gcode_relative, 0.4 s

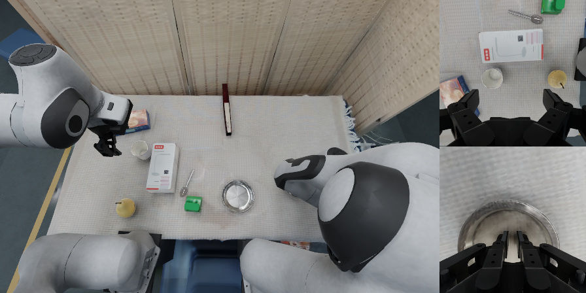R 299 -390 39, 0 0 -100, 21 98 0, 13. L 328 259 319, 0 0 -100, -100 -1 0, 85. Camera 79 -67 884, 40 2 -91, 7 -100 1

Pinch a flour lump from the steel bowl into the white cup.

T1 G91 G1 X-7.1 Y-0.3 Z-1.6 A0.0 B0.0 C0.0 S12.2
